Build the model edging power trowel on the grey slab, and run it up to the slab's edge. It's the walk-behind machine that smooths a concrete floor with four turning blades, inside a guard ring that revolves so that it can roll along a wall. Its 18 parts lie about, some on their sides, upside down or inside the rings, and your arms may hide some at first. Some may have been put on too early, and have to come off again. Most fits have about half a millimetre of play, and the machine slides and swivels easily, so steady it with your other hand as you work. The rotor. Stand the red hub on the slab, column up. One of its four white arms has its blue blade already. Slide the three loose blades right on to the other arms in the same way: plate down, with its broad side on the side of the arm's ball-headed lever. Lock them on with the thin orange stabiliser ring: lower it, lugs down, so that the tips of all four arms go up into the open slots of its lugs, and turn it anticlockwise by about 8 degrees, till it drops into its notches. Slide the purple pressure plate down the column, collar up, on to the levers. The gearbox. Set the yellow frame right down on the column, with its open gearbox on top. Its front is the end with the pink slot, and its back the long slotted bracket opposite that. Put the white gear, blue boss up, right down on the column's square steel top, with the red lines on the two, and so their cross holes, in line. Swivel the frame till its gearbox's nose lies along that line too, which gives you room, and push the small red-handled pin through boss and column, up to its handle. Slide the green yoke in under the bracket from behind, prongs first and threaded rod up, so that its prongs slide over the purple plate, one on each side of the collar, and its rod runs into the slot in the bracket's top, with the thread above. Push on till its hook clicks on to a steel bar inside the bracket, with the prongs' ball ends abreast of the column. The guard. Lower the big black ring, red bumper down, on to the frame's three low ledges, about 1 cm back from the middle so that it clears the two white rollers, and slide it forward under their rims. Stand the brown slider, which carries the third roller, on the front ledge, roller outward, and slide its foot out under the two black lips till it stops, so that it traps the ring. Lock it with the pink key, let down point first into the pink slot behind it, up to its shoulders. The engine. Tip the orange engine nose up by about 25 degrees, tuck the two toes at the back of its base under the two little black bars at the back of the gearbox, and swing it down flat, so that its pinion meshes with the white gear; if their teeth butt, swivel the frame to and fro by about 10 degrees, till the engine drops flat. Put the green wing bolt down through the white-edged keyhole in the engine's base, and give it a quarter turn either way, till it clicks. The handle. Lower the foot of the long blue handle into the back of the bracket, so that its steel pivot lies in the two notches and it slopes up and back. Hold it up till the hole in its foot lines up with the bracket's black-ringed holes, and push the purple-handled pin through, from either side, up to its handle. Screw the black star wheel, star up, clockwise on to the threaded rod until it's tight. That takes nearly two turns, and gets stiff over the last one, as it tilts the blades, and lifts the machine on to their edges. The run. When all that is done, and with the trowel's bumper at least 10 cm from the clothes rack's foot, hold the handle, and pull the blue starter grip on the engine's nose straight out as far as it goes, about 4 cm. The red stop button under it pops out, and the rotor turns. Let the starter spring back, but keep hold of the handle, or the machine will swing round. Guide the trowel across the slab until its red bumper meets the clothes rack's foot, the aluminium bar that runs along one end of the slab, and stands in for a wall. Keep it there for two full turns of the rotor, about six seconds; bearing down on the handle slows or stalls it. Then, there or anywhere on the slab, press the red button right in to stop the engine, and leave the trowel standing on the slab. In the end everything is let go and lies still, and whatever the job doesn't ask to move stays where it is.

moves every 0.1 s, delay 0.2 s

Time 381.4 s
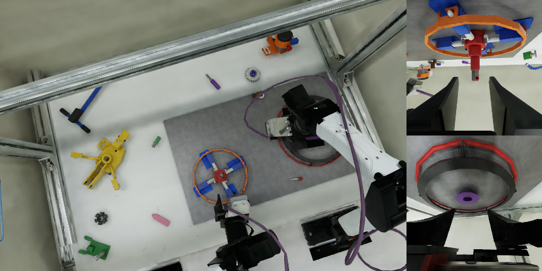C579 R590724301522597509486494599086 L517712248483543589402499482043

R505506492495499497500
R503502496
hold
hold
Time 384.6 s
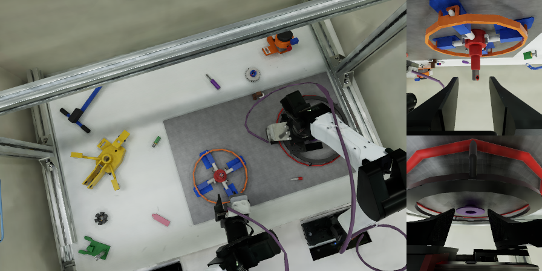C579 R593735299526597504485500599086 L517712248483543589402499482043

R500500500500500500460
R500499500500500500460
R500499500500500500460
R500500500500500500460
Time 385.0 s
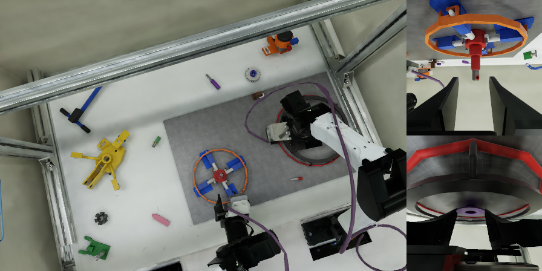C579 R593735299526597504485500599069 L517712248483543589402499482043

hold
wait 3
R500494500 L500496502497500497540
R500489500 L500492504494500493540
R498484499500499501490 L500486506489501487532
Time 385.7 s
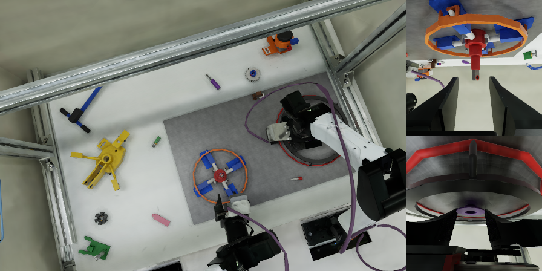C579 R593735299526597504485500599069 L517712248483543589402499482048

R497478499 L499483505484502483505
R490472499505497505490 L499480504481503480500
R484467499510495508490 L502481501479505479500
R475460496516491513490 L504486498477507479500
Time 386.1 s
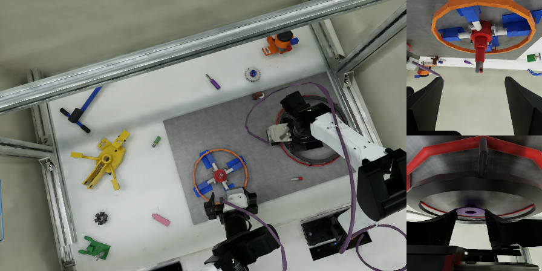C579 R594735298527596502485502599069 L518706252488549586402509480085

R469460490518488515490 L505488496476507479500
R466462488519486517490 L506488495475508478500
R464463490520486519490 L508486494476508477500
R463463491520486519490 L509484493476508476500
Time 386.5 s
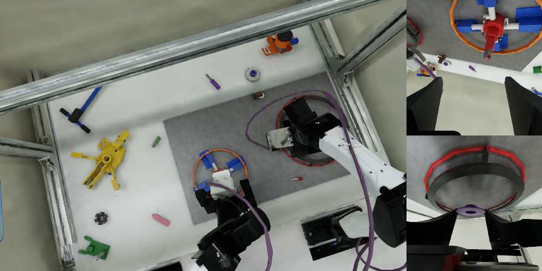C579 R589725295518597516478488597069 L518699255500564577406526479086

R462462492521486520490 L510483492476508476500
R461461492521485520490 L511482491476509475500
R461462491521485520490 L511483491476509475500
R462461491521485520490 L512487491474509476500
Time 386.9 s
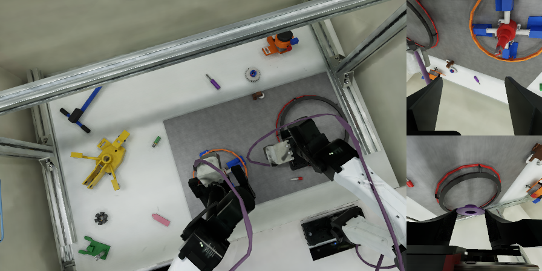C579 R580715290501594535468467589069 L518691258517574565413542475086

R461460491521485520490 L513488491474509476500
R461458491521486520490 L514487491474509476500
R461457491521486521490 L513484490475509475500
R461456491522486521490 L513481490475509474500
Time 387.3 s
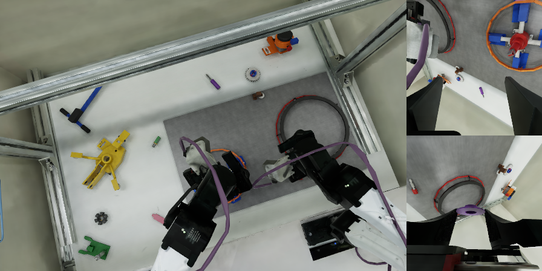C579 R572705285481584550463447576069 L519684260534578552422554469086

R463455492522487521490 L513479491475509473500
R463452492523487521490 L513478491475509473500
R463449492524488522490 L512477491475508473500
R463448491524488522490 L512475490475508472500
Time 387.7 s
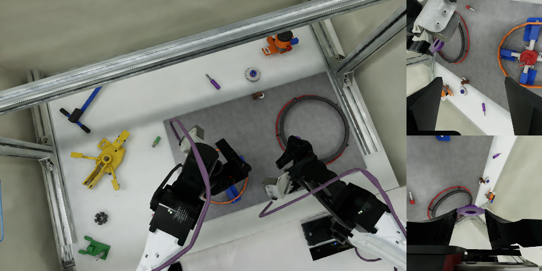C579 R562697279461571559462429560069 L520677262552577537433563461086

R464446491524488523490 L511472490475508472500
R465444491524488523490 L510470491475508471500
R466442490524488524490 L510469493475508471500
R466440489525488524490 L509468493475508470500
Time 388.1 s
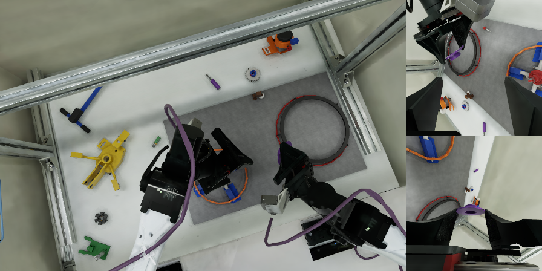C579 R553688275443553563466415541069 L522671264568570522445568451086

R466438487525488525490 L508467493474507470500
R467436487525488526490 L507465493475507470500
R468434486525488527490 L506464494475507470500
R473436487523489526490 L504467495478506473500
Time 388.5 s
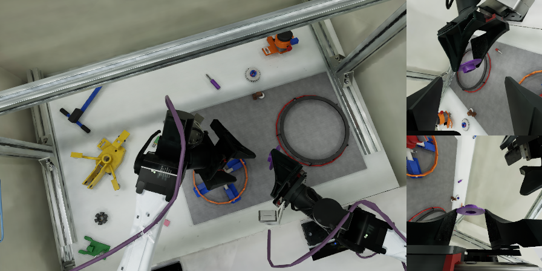C579 R544679270428533562475405520069 L524664265581557508458568440086

R477441488520490524490 L502472495482506477500
R482448489516491521490 L500477495485505481500
R485453489514492518490 L500479496488505484500
R489460489511493516490 L499483496489504486500
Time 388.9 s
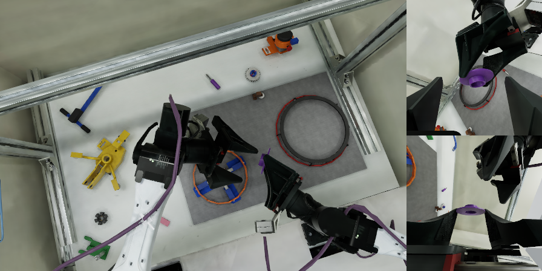C579 R536670268419511558487401502069 L525659265590543499468565431086

R491464489510493514490 L498487497491503488500
R492468490509494513490 L497490496492503490500
R492469490508494513490 L497491497493503491500
R492470490508494512490 L497492497494503491500
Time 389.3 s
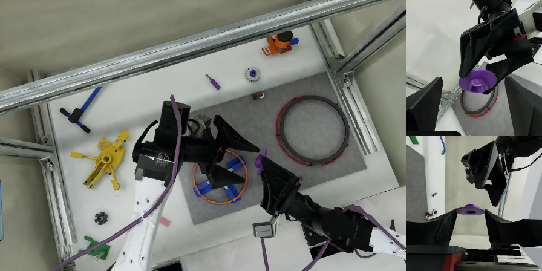C579 R533664267417501555495400494069 L526656265592538496471564429086

R493471490508494512490 L497492497494503491500
R495471491507494512490 L497493497494503492500
R496474492506495511490 L499496497495503494500
R498476492505495510490 L500498496496503495500
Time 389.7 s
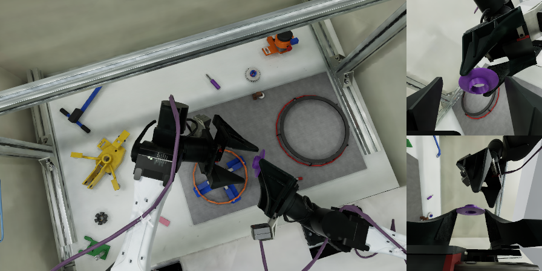C579 R531662266415496553498401490069 L525654265593536496473563428086

R499478493504496509490 L501498496497502497500
R499480493504496508490 L501498496
R500480494504497508490 L500499497
R500480494504497508490
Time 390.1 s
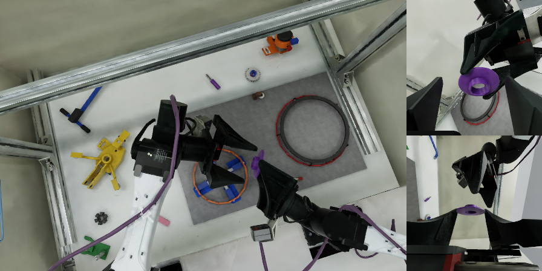C579 R530661265415494552500401488069 L525654265595531493474562426086

R500482494503497508490
R500485495503498506490
R501489497502499505490
R501494499
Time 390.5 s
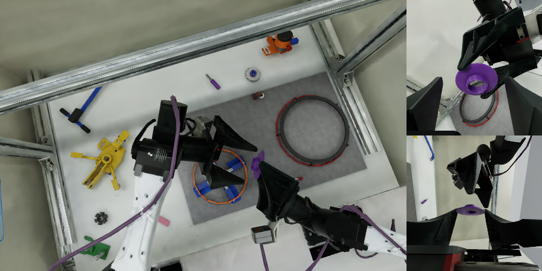C579 R530658264414489550504401486069 L525654265595530492474561425086

R501498500
hold
hold
R500502501
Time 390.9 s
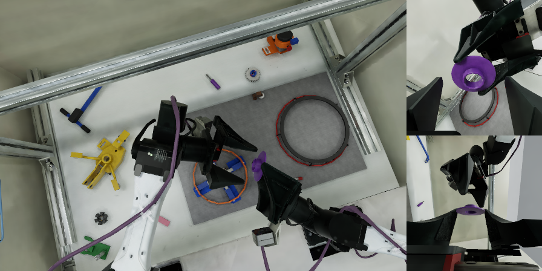C579 R530655263414485549509402484069 L525654265595530492474561425086

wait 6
L503499499
L505499498
L509500498
L511499499
L516500499
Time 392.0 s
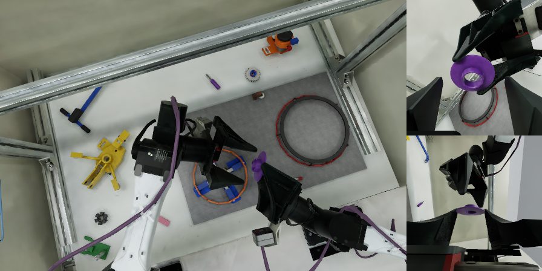C579 R530655263414485549509402484069 L525655265595530492474560425086

L517500499
L514499501503499500500
L512499503503498500500
L511498504503498500500
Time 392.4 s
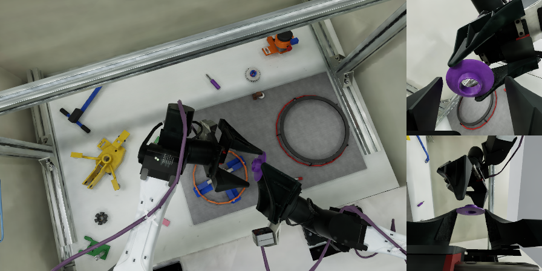C579 R530655263414485549508402484069 L529656263595531491473560424086

L511499503
L510498503
L511499502
L511499502
